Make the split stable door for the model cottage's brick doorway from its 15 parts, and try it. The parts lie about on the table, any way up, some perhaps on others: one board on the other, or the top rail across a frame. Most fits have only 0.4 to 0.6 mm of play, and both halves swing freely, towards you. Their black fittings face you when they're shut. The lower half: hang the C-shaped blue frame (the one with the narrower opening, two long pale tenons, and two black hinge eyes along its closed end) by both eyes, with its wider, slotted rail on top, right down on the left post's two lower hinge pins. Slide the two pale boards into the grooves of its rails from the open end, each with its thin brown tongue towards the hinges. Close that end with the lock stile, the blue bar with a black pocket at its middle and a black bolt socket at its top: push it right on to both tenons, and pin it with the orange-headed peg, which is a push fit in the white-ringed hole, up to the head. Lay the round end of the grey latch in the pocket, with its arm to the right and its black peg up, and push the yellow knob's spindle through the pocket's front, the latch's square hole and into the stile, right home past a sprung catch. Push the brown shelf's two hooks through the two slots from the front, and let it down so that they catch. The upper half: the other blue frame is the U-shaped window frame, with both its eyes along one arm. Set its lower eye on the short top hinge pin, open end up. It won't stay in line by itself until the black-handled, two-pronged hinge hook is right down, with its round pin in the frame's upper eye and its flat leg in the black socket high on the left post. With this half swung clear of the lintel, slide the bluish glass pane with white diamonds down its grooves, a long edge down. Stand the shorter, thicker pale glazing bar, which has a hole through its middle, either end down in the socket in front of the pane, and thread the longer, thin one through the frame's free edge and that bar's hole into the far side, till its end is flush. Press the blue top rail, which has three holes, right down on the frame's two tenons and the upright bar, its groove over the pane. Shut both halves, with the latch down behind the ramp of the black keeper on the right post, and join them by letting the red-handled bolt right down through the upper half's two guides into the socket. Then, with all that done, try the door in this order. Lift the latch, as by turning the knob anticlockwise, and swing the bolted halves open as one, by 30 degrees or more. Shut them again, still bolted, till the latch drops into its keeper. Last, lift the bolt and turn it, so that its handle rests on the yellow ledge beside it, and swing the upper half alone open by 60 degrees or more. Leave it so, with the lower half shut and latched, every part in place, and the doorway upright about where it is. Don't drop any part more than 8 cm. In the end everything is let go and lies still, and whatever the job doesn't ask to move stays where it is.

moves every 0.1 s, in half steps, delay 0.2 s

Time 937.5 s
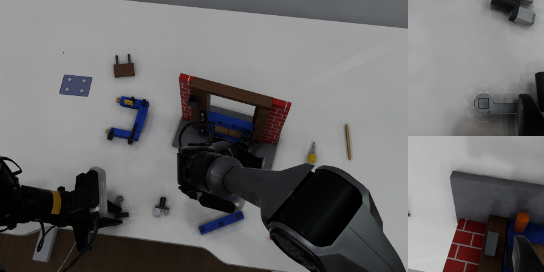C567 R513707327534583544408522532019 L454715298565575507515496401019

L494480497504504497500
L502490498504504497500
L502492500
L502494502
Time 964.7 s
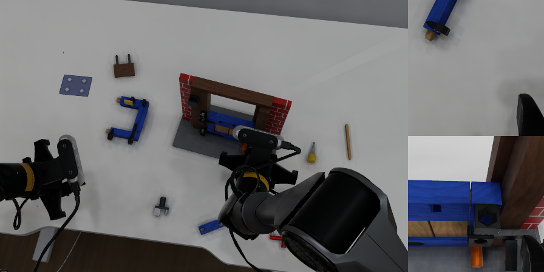C567 R528703329526560576595497470008 L437705314540586531528520406019

R504496501
R502496502
R504498499
R504502499
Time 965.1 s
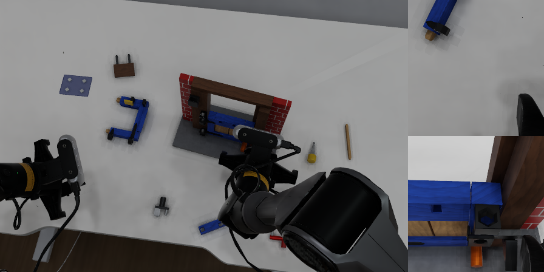C567 R528703329526560576595497470008 L437705314540586531528520406019

R502504500
R504506497
R504508497496502503493
R503510495496502503493
R503512495494502503493
R503514495494502503493
R503516494494502503493
R503518494492502503493
R503520492492502503493
R503522492492500503493
R503524492492500503493
R503526490490500503493
R503526490490500501493
R503526490490500501493
R503526492490500501493
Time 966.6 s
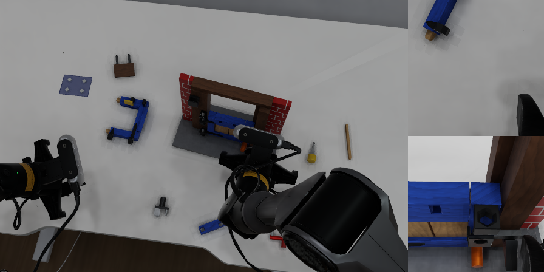C567 R528703329526560576595498469008 L437705314540586531528520406019

R503526492490500501493
R503526490490500501493
R503526492490500501493
R503526492490500501493
R503526490490500501493
R503526490490500501493
R503526492490500501493
R503526492490500501493
R503526492490500501493
R503526490490500501493
R503520494492500501493
R503514495494500501493
R504508497
R506502499
R506498501496500501493
R506492503
R506494503
R506494503
R506494503
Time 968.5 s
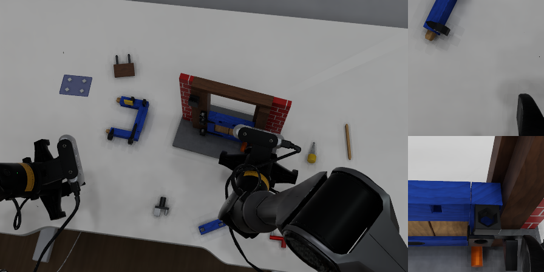C567 R528703329525561575595497470008 L437705314540586531528520406019

R506494503
R506494503
R506494503
R506496503
R504496501
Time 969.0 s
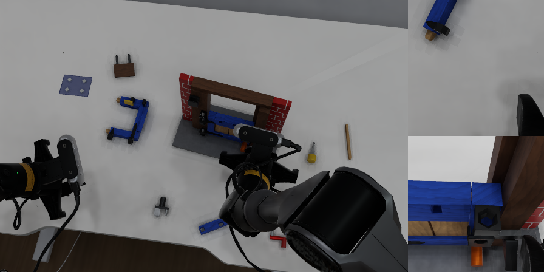C567 R528703329525562574596497471008 L437705314540586531528520406019

R504498501
R504498501
R504498501
R502498502
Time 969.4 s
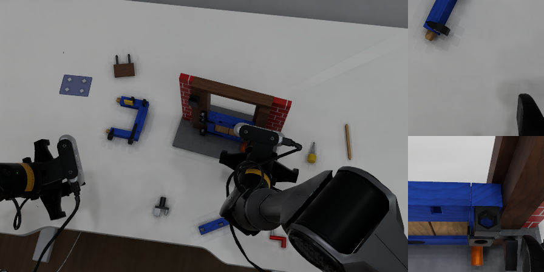C567 R528703329525563574595497470008 L437705314540586531528520406019

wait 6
R502502500
R500508498
R499512496
R501516494498502500493
R501520492
R499524492
R499524492
R499522492
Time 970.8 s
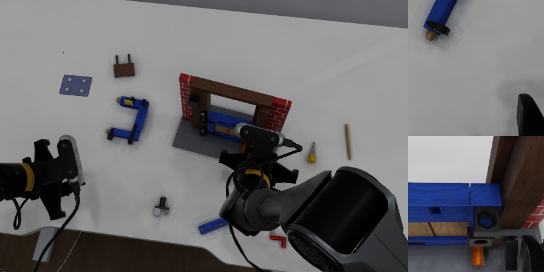C567 R528703329525562574595499469008 L437705314540586531528520406019

R501522492494498499493
R499522492494498499493
R501522492494498499493
R501522492494498499493
R501522492494498499493
R501522492494498499493
R501522492494498499493
R499522492494498499493
R501522492494498499493
R499522492494498499493
R499522492494498499493
R501520492
R501518494
R501516494
R501514494496498499493
R501512496
R501510496
R502508498
R502506498498500498493
R502504498
R502502500
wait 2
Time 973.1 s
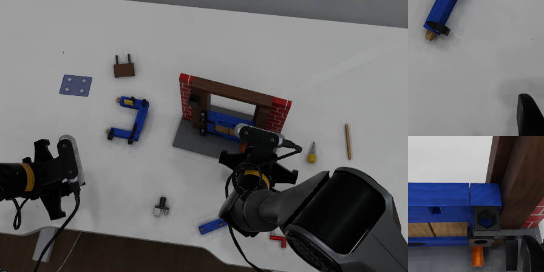C567 R528703329525562575595498469008 L437705314540586531528520406019

R502504498
R502508498
R501510496
R501512496496500501493
R501514496
R501516494
R501518494
R501522492494500501493
R501524492494500501493
R501526490492500501493
R501526490492500501493
R501526492494500501493
R501524492
R501524492494500501493
R501526492494500501493
R501526490494500501493
R501526492494500501493
R501526490492500501493
R501526490492500501493
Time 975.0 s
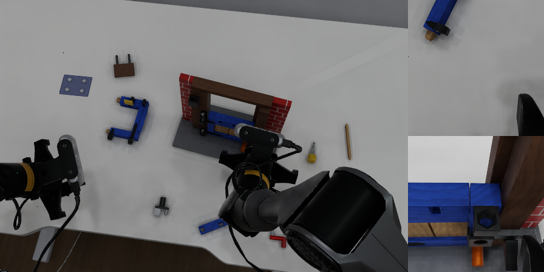C567 R528703329525562574595499469008 L437705314540586531528520406019

R501526492494498501493
R501524492494498499493
R503524492494500499493
R501524492494500499493
R501522492494498499493
R501520492494498499493
R501518494
R501516494
R501514494496500501493
R501512496
R501510496
R501508496
R502506498
R502504498
R502502498498500498493
R502498500
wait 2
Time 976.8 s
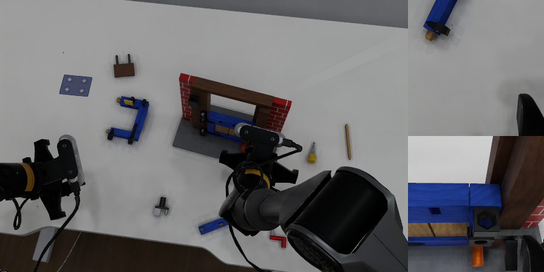C567 R528703329525562574595498469008 L437705314540586531528520406019

R502502498
R502504498
R501506496
R501508496
R501512496
R501512494498500500493
R501514494
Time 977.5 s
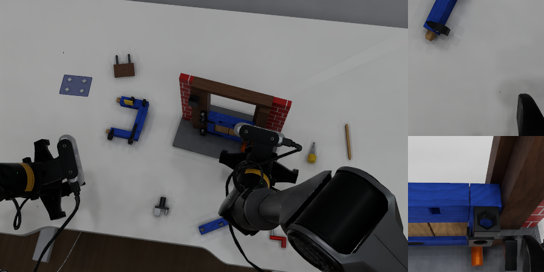C567 R528703329525563574595498469008 L437705314540586531528520406019

R501518492
R501520492
R501522492496500499493
R501524490
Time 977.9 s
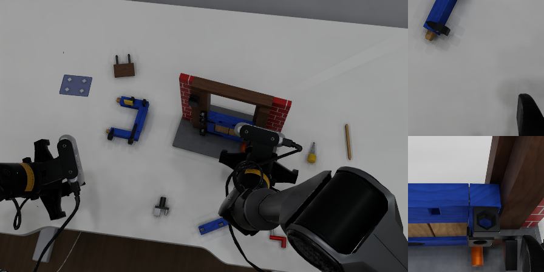C567 R528703329525563574595499468008 L437705314540586531528520406019

R501526490494498499493
R501528490494498499493
R500530488492498499493
R500530488492498499493
R500528488494498499493
R500528488494498499493
R501528490494498499493
R500528488492498499493
R500528488492498499493
R500530488492498499493
R501528490494498497493
R501528490494498497493
R501528490494498499493
R501528490492496499493
R500530488492498499493
R500528488492498499493
R501528490494498497493
R501522492494498497493
R501516494494498499493
R501510496496498499493
R502506498
R502500500
R502496502498500498493
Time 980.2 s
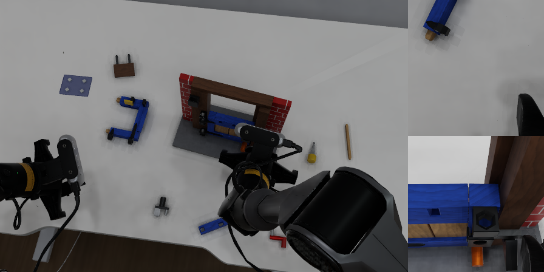C567 R528703329526562574595499468008 L437705314540586531528520406019

R500496502
hold
hold
hold
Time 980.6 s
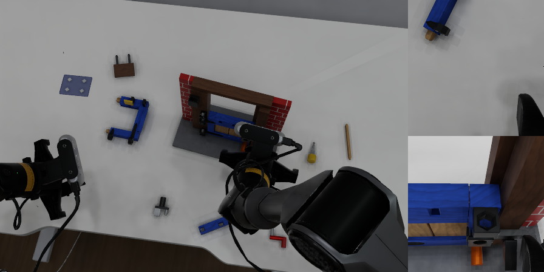C567 R528703329526563573595498469008 L437705314540586531528520406019

hold
R500502500
R500506498
R499510496500500500493
R499514494
R499518492498500500493
R499522490
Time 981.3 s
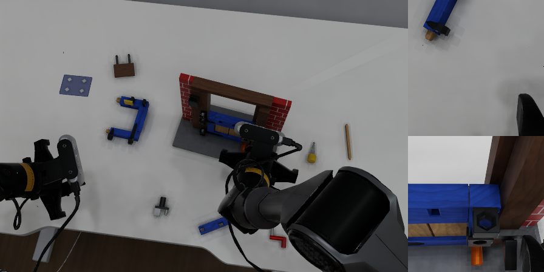C567 R528703329526564573595498468008 L437705314540586531528520406019

R499522492
R499520492
R499520492494498499493
R499520492494498499493
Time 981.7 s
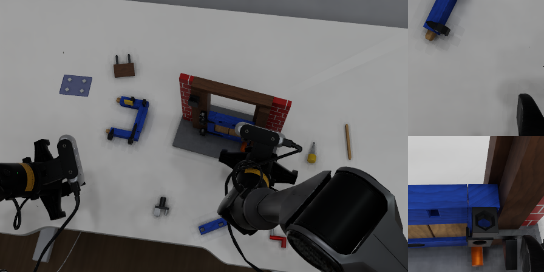C567 R528703329526563573594499467008 L437705314540586531528520406019

R499520492494496497493
R497520492494496499493
R497520492494496499493
R499520492494496499493
R499520492494498499493
R499520492494498499493
R499520492494498499493
R497520492494496499493
R497520492494496499493
R497520492494496499514
R499520492494498499512
R497518492496498499508
R490502497
R488492502
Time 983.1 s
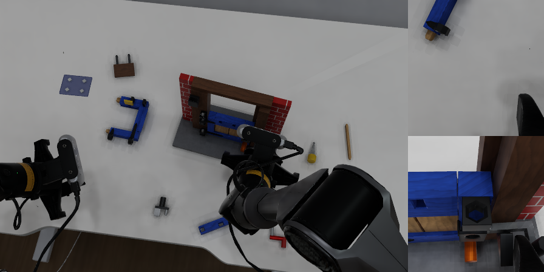C567 R529707327527566570594497466019 L437705314540586531528520406019

R490492501
R488476489
R487460480
R488450471506500501500
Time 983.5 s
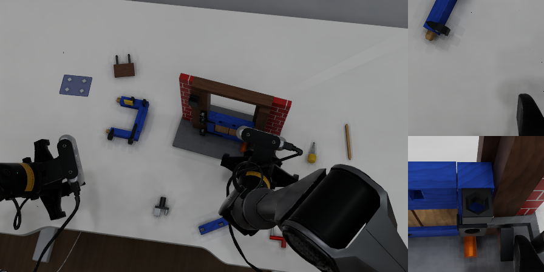C567 R528707327527566570594497467019 L437705314540586531528520406019

R491446467506502499500
R501462478
R509478489
R511490494
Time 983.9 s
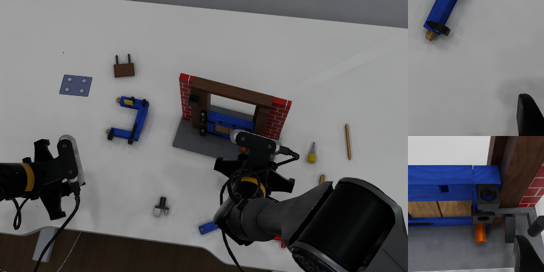C567 R524699322525564572595500468019 L437705314540586531528520406019

R512494496
R510492499
R510492499
R508494499
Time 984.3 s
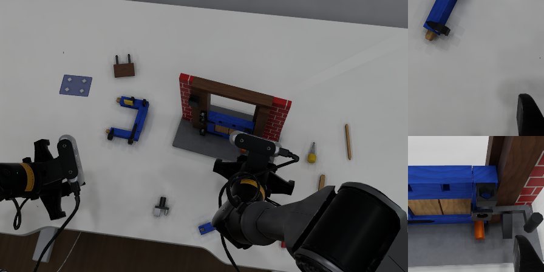C567 R525699322525564572595499467019 L437705314540586531528520406019

R504496499
hold
hold
hold
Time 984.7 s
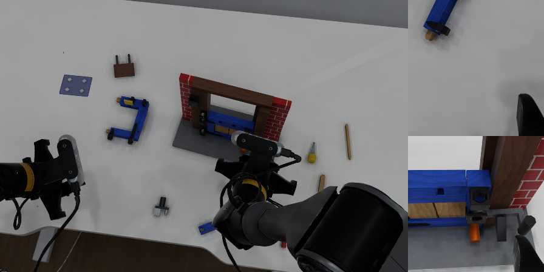C567 R526698322527564573594498467019 L437705314540586531528520406019

hold
R535508489492496503500
R572514478485494506500
R603528468469494512519
R616540460458492518519
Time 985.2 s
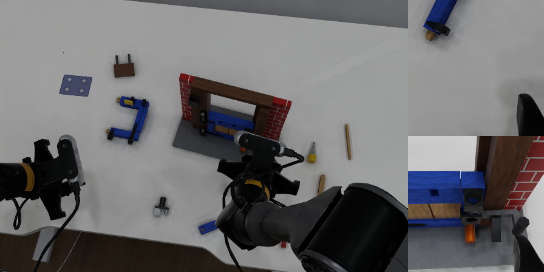C567 R531698321526565571595497468019 L437705314540586531528520406019

R599540486456490520509
R583536513458490520500
R546538528472490514500
R519542532485490510500
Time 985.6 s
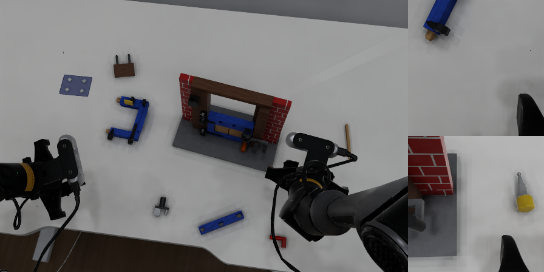C567 R551704318519582555595499469037 L437705314540586531528520406019

R499532524495494507500
R494522513497496505500
R493510507
R493508505
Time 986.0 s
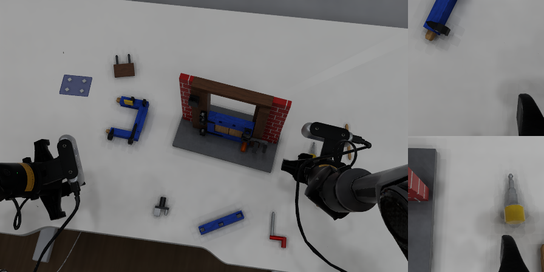C567 R554708321515585551596500472037 L437705314540586531528520406019

R495506505
R495506505
R494506503
R496504501
